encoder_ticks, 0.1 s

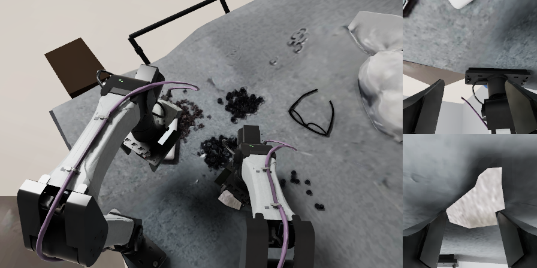R joints 35 117 79 -53 0 36, 264 35 13, -2 0 -100, -2 -100 0, 70. L joints 24 81 67 -77 0 20, 173 270 142, -2 -1 -100, 7 -100 1, 82. Camera 69 -4 814, 34 26 -90, 62 -79 0
2448,3383,2952,1447,2043,2463,70,2324,2971,2814,1170,2051,2275,82

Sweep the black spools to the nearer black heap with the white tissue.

2448,3383,2952,1447,2043,2463,60,2324,2971,2814,1170,2051,2275,82
